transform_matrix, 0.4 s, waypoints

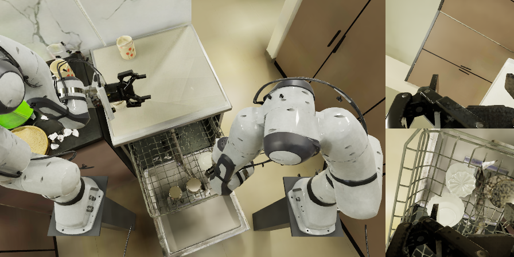R 145 -109 -139, 0 0 -100, -62 79 0, 88. L 377 188 228, 21 -98 0, -46 -10 -88, 88. Camera -191 17 1051, 42 0 -91, 0 -100 0
right matrix: -0.787 -0.618 0.003 0.145 -0.618 0.787 0.003 -0.109 -0.004 0.001 -1.000 -0.139; gripper: 0.088
left matrix: -0.861 -0.461 0.213 0.377 -0.187 -0.103 -0.977 0.188 0.472 -0.881 0.002 0.228; gripper: 0.088

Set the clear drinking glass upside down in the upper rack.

right matrix: -0.790 -0.614 0.000 0.143 -0.614 0.790 -0.004 -0.111 0.003 -0.003 -1.000 -0.054
left matrix: -0.861 -0.461 0.213 0.377 -0.187 -0.103 -0.977 0.188 0.473 -0.881 0.002 0.228
